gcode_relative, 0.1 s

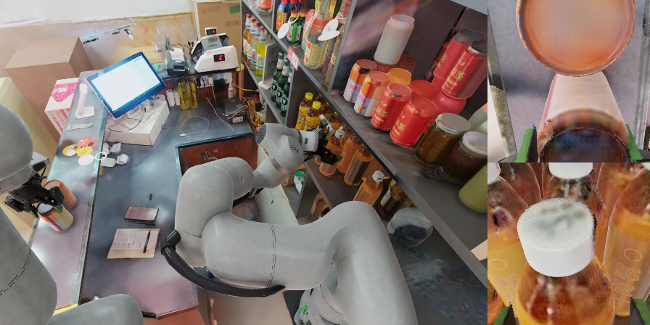R 475 -521 425, -1 -90 -44, -100 0 1, 87. L 486 503 393, 0 -1 -100, -1 -100 1, 65. Camera -129 6 1144, 65 -18 -74, -26 -97 0

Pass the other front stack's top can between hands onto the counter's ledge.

T1 G91 G1 X0.5 Y0.0 Z0.3 A0.0 B0.0 C0.0 S46.3
T2 G91 G1 X0.0 Y0.0 Z0.0 A0.0 B0.0 C0.0 S87.6
